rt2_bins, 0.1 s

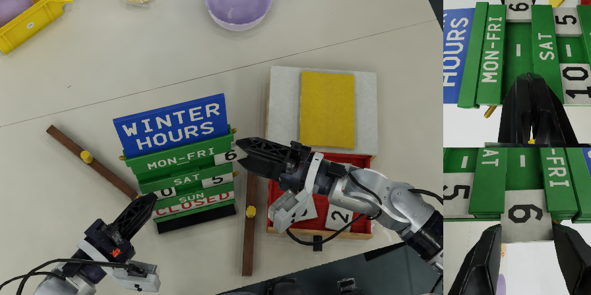R 296 -79 208, 56 82 -11, 21 -1 98, 41. L 260 68 207, 59 -80 -12, -19 1 -98, 0. Camera 77 9 939, 30 -8 -95, -24 -97 0

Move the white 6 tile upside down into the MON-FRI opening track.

0 129 127 128 128 128 127 255 128 128 128 128 128 128 255
